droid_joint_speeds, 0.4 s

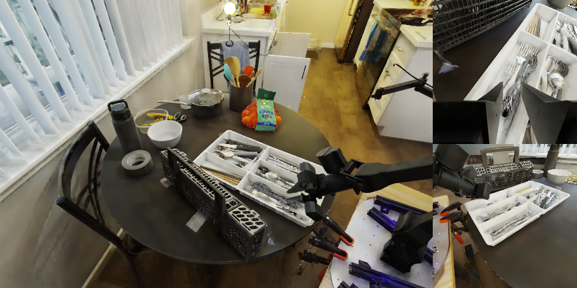R joints -4 77 27 4 -20 -33, 325 35 78, 67 30 -68, 54 -83 17, 24. Camera 191 550 721, 51 -56 -65, -75 -66 -2

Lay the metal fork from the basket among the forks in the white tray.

[0.01, -0.13, 0.20, -0.40, 0.11, 0.02, 0.60]
